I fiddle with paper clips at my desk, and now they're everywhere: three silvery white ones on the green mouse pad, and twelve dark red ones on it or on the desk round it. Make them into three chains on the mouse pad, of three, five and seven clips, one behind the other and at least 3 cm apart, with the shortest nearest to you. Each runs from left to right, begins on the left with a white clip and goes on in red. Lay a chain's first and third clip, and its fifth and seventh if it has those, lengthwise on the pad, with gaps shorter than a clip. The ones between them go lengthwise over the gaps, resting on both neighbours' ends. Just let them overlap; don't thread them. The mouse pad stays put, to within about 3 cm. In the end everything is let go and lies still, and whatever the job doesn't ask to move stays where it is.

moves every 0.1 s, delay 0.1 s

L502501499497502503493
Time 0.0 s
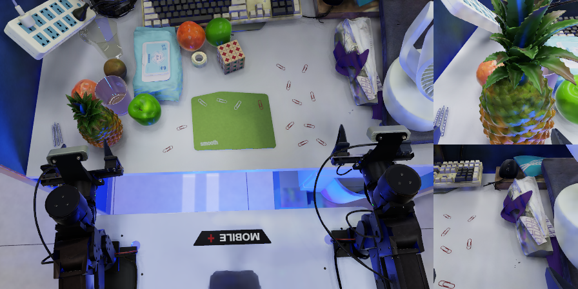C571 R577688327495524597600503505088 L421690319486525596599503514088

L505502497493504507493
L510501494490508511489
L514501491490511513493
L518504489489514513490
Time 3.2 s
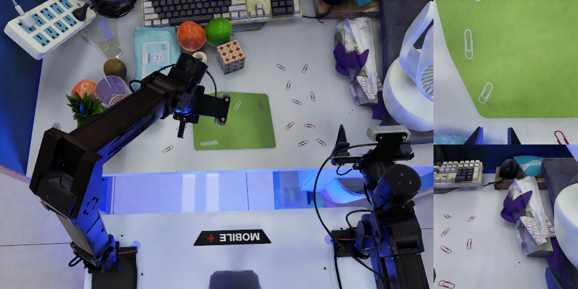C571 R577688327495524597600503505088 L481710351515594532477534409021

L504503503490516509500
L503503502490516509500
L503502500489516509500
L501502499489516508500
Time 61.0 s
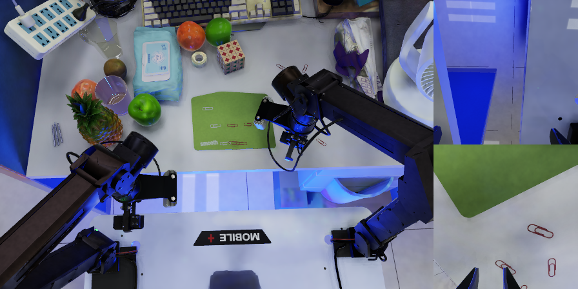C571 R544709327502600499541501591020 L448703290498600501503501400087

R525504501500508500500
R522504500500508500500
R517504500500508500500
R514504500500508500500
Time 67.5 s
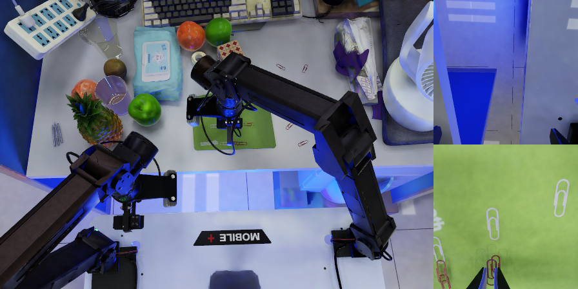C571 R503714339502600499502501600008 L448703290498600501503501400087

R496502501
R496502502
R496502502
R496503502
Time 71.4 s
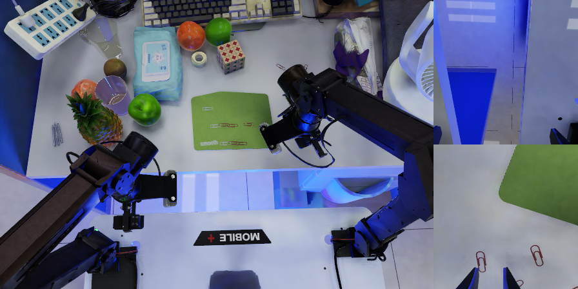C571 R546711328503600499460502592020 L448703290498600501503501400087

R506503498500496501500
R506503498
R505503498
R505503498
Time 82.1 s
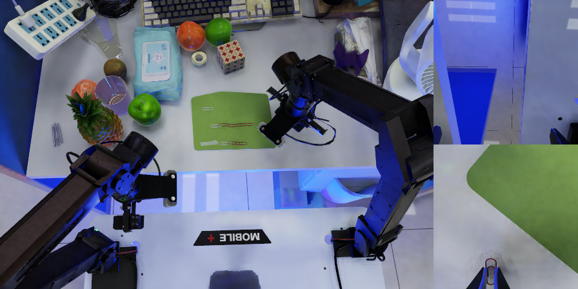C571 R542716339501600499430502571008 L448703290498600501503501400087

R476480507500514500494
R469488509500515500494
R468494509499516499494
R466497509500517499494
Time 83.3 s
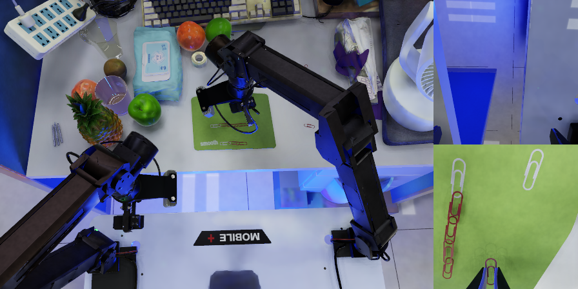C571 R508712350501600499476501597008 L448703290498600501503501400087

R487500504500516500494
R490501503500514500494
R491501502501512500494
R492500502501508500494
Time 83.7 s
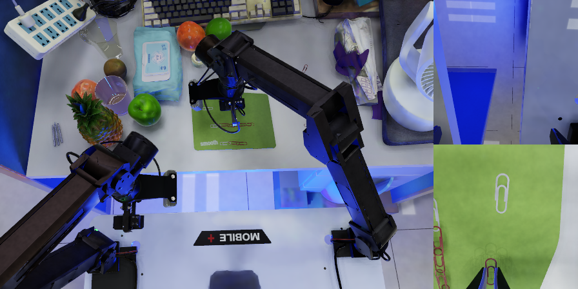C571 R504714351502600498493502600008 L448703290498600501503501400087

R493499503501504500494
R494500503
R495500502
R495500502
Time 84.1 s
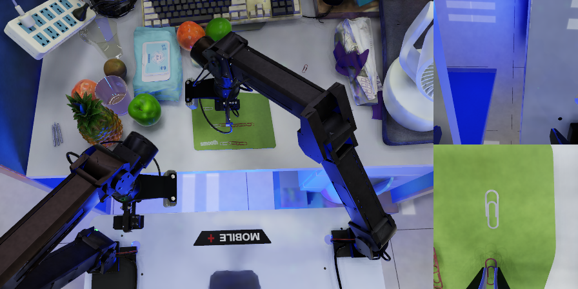C571 R501716351502600498498502600008 L448703290498600501503501400087

R494500502
R496499502
R498497501
R499496501
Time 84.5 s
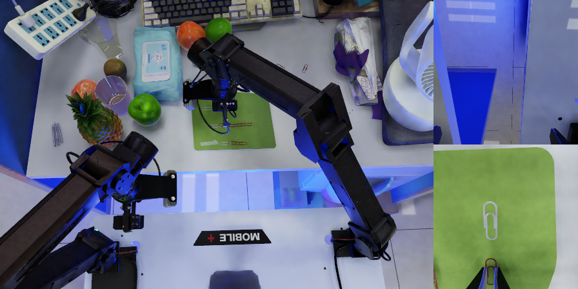C571 R500717352502600498498502600008 L448703290498600501503501400087

R499496501
R499496501
R499496501
R499496501
R499497501
R499498500
hold
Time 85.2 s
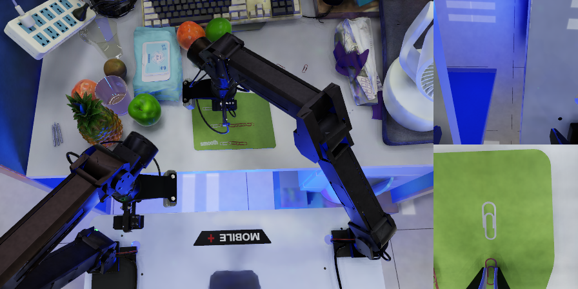C571 R500717352502600499499501600008 L448703290498600501503501400087

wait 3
R500499500500500500514
R500498500500500500514
R501494501500500500511
R501490501
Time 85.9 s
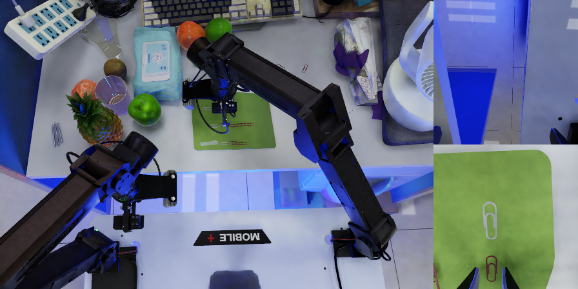C571 R500716352502600499499501600020 L448703290498600501503501400087

R505487504500502500500
R510485507500505500500
R517488512500508500500
R524491517500510500500
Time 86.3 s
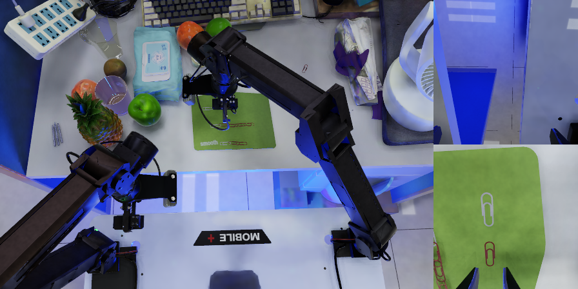C571 R501712353502600499501501600020 L448703290498600501503501400087

R527495520500511500500
R528497521500510500500
R528498521500510500500
R528500520500510500500
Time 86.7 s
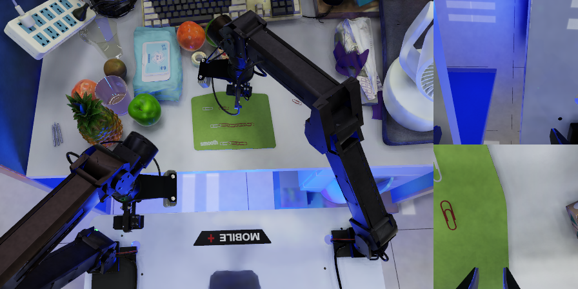C571 R511710361502600499515501599020 L448703290498600501503501400087

R528502520499510500500
R528503520499510500500
R528504519499510500500
R527505518499510500500
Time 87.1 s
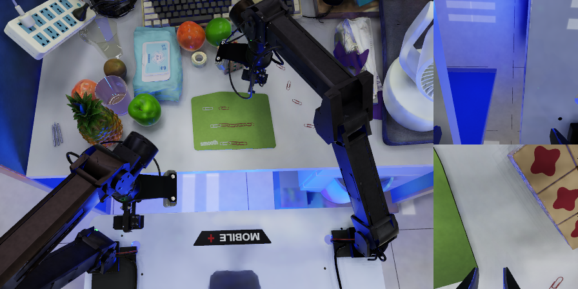C571 R522709370502600500528500596020 L448703290498600501503501400087

R524505516499510500500
R521505514498510500500
R517505511498510500500
R514506509498510501500
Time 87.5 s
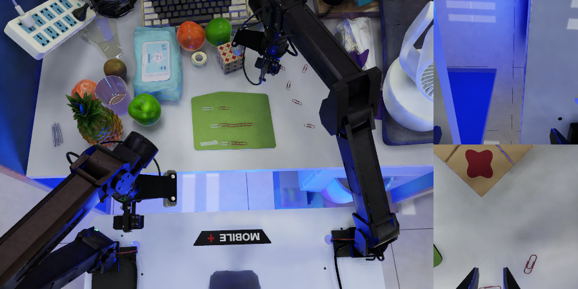C571 R531709377502600500540500592020 L448703290498600501503501400087

R511506507499510501500
R509506506499511501500
R507505506499509500500
R506506505499508500500
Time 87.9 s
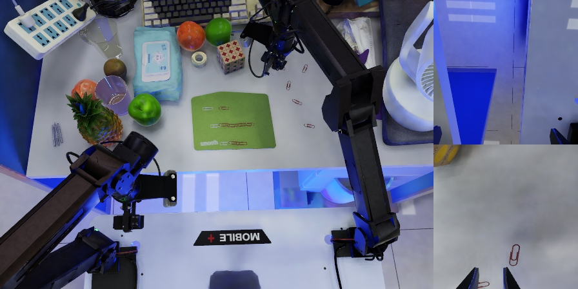C571 R535710380501600499552500586020 L448703290498600501503501400087

R506506503499505500500
R506505503
R506505504
R506506504
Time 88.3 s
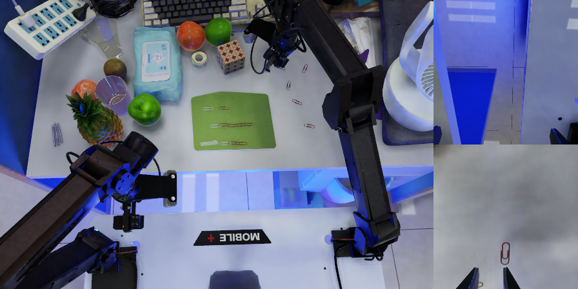C571 R537711381502600499556500583020 L448703290498600501503501400087

R506507503
R506507503
R503505502
R501504501
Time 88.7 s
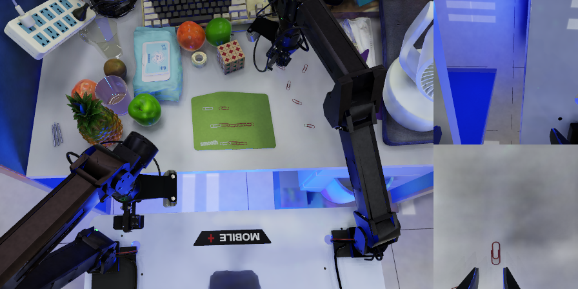C571 R539712383502600499557500582020 L448703290498600501503501400087

R500504500
R500504499
R500504499
R500504499
R500504499
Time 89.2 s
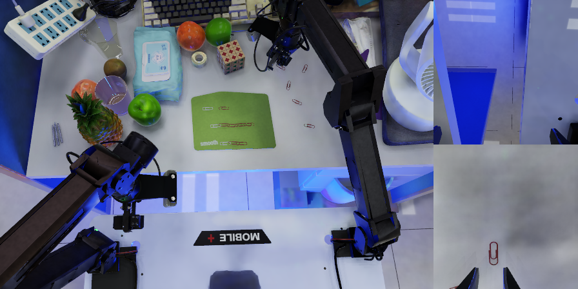C571 R539712383502600499557500582020 L448703290498600501503501400087

R500503500
hold
hold
hold
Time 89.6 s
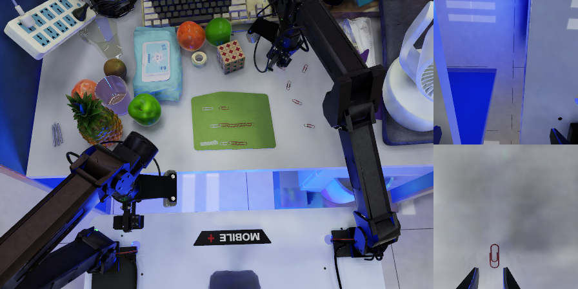C571 R539713383502600498557500582020 L448703290498600501503501400087

hold
R501507501
R502515501500499500500
R502515501
R500510502
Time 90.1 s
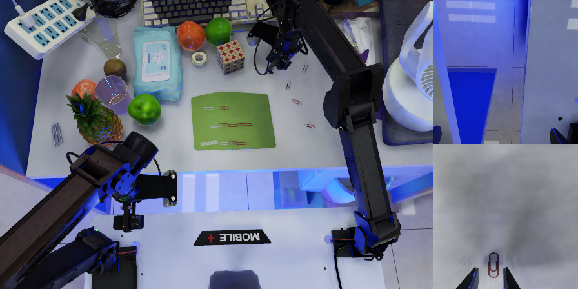C571 R540717383502600497556501583020 L448703290498600501503501400087

R499506501
R499506501
R499506501500499501495
R499506501500499500495
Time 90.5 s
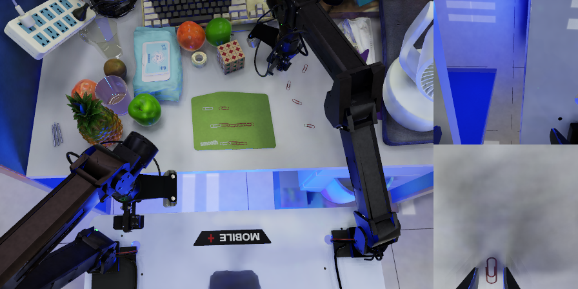C571 R540718383502600498556501583019 L448703290498600501503501400087

R499506501500500500482
R499506500500500500485
R500506498499500500494
R500506498499500500494
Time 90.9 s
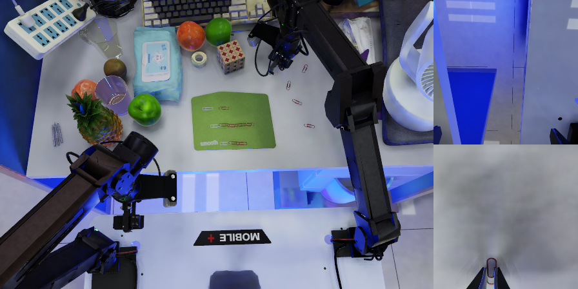C571 R540718384501600499556500583007 L448703290498600501503501400087

R500505499499500500494
R499501498
R499496498
R497489496499498500494
R494482495499496500494
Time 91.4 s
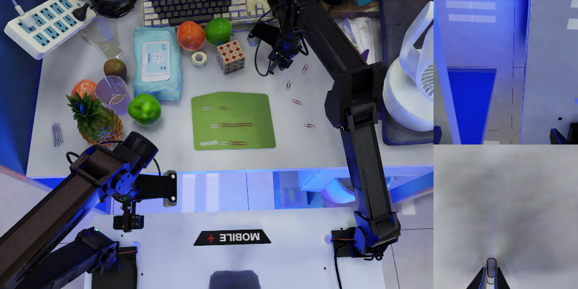C571 R540717383501600499556500583007 L448703290498600501503501400087

R487479490499493500494
R480481485499492500494
R473487479499491500494
R470489479501491500494
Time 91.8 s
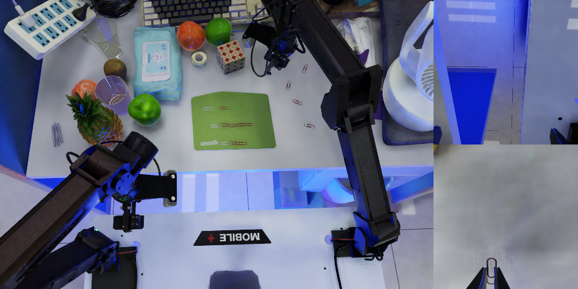C571 R535713380501600497549502587008 L448703290498600501503501400087

R469492481501491500494
R469494482501492500494
R470495482501492500494
R471494482502492500494
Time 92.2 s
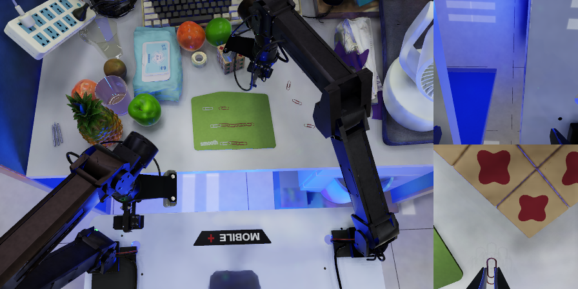C571 R523712371502600497538502592008 L448703290498600501503501400087

R471494482502492500494
R471494482502492500494
R471495483502492500494
R472496483502492500494
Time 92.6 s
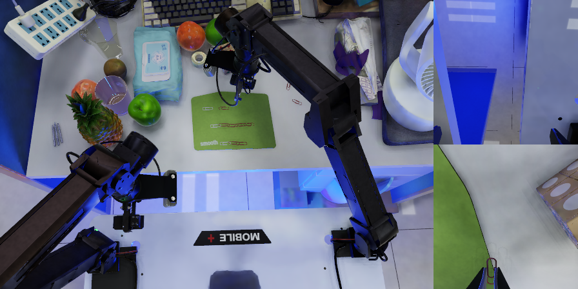C571 R512712364502600497527502596008 L448703290498600501503501400087

R476496485501492500494
R479497487501492500494
R483499489501492500494
R486503490500492499494
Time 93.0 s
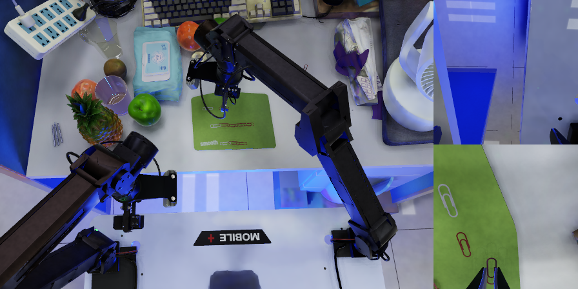C571 R502711357501600498517501599008 L448703290498600501503501400087

R489504492500492499494
R491504493500491499494
R493502495501492499494
R494503496501493499494
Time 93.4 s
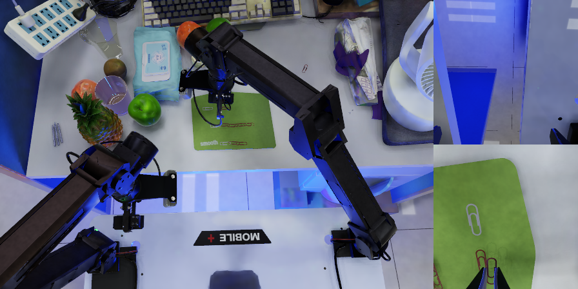C571 R498713354501600498507502600008 L448703290498600501503501400087

R495503497501496500494
R496503497
R496503498
R495503497
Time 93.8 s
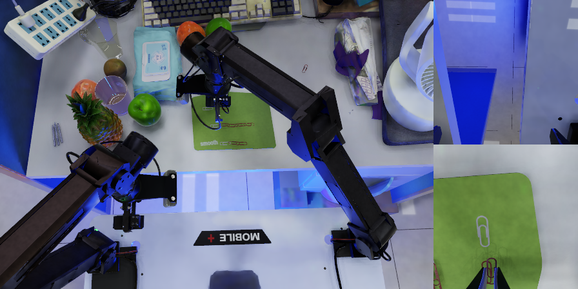C571 R496714353501600498502502600008 L448703290498600501503501400087

R495504497
R496504497
R498502498
hold
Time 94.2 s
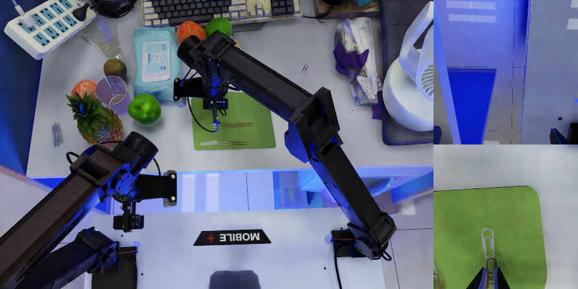C571 R494716352501600499501501600008 L448703290498600501503501400087

hold
hold
R500499500500501499514
R500499500500500499514
R501495500500500499511
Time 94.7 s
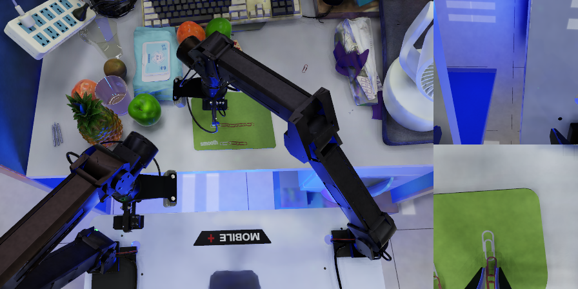C571 R494716352501600499501501600014 L448703290498600501503501400087

R502490500
R508487503501496500500
R514486506500493500500
R522486510501488500500
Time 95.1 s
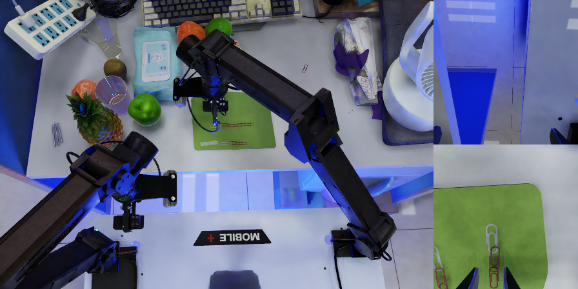C571 R495714352502600498499502600020 L448703290498600501503501400087

R529488515501485500500
R532492516501483500500
R532495517501482501500
R532496517501482501500
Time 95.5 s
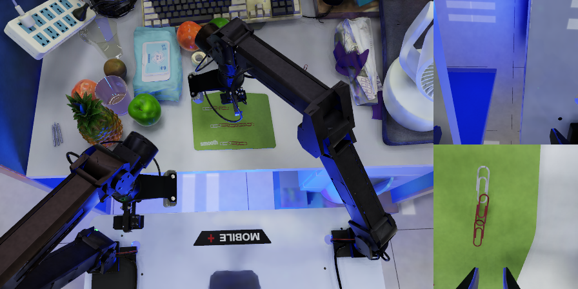C571 R506711356503600498483503598020 L448703290498600501503501400087

R532495518501482501500
R532496517501482501500
R532496516501482501500
R532496516501482501500
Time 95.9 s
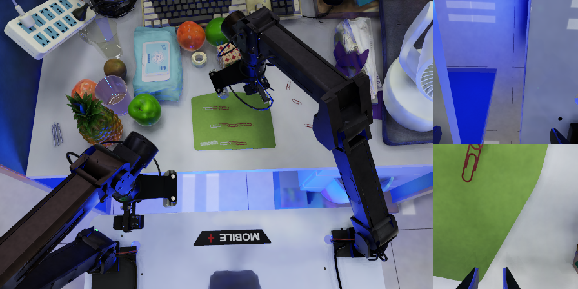C571 R519711363503600498463503593020 L448703290498600501503501400087

R532495516501482501500
R532496516501482501500
R532496516501482501500
R532496515501482501500
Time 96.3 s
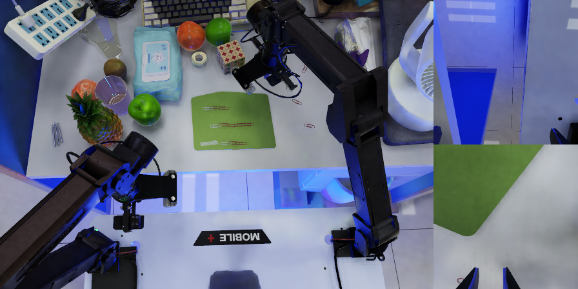C571 R531711369503600498445503584020 L448703290498600501503501400087

R532497515501481501500
R528497514500481501500
R525497512500482501500
R520500509500482501500
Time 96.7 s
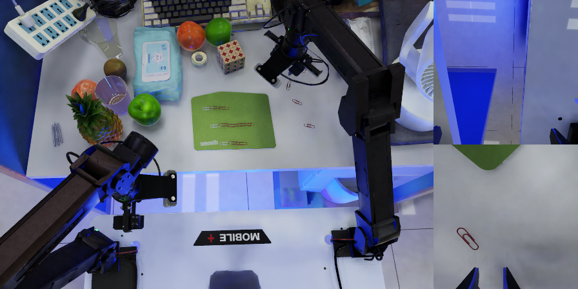C571 R543710375502600500429501571020 L448703290498600501503501400087

R518502506499482501500
R514502506499482501500
R512502506499482500500
R509502503499484500500
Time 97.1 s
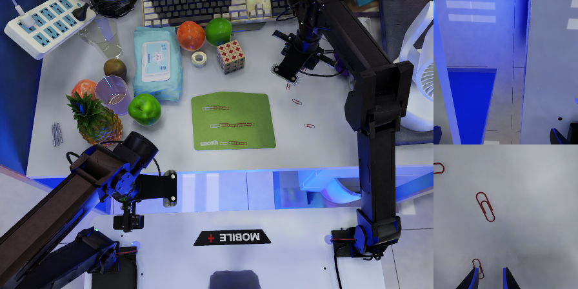C571 R550711378501600500416501555020 L448703290498600501503501400087

R508502502499486500500
R508501502499492500500
R508502503499496500500
R507502502
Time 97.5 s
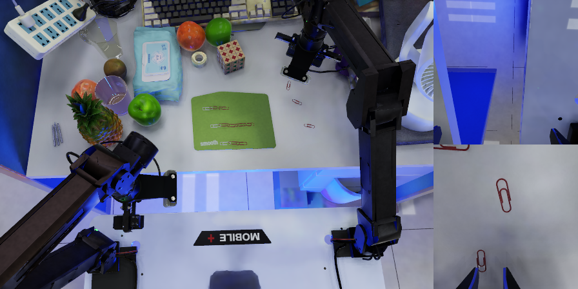C571 R552711380501600500410501543020 L448703290498600501503501400087

R506502502
R506502502
R507502502
R505501501
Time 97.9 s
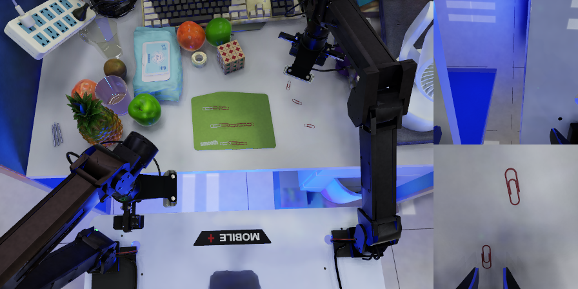C571 R555712381501600500409501542020 L448703290498600501503501400087

R502501500
hold
hold
R501508499
R502515499500498501500
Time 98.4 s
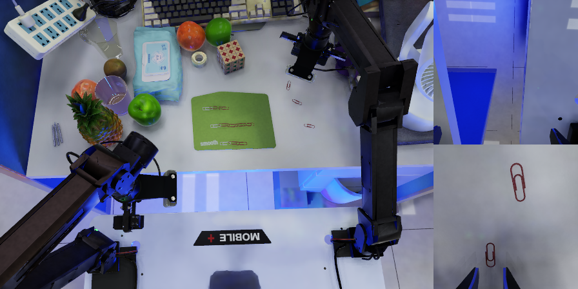C571 R556713381502600499409502542020 L448703290498600501503501400087

R501515499
R501511501
R500505502
R500505502
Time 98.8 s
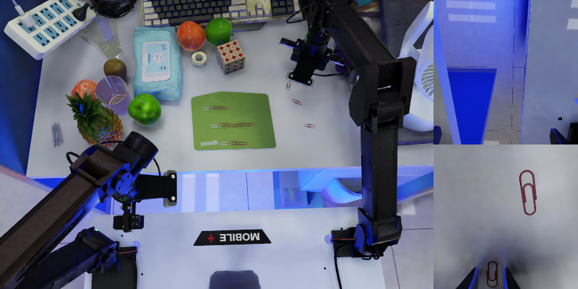C571 R556718380501600499409502541020 L448703290498600501503501400087

R500505502500499500495
R500505502500499500495
R500505501500500500482
R501504501500500500485
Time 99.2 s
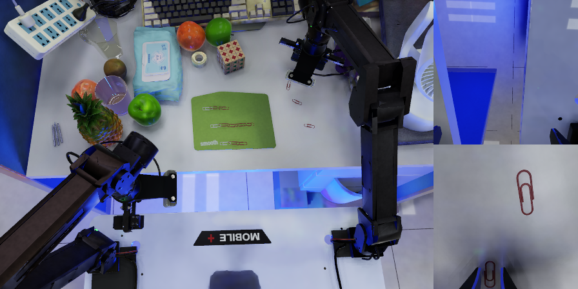C571 R555718381500600499409500541012 L448703290498600501503501400087

R502504499500500499494
R502504499500500499494
R502504500499500499494
R502499499
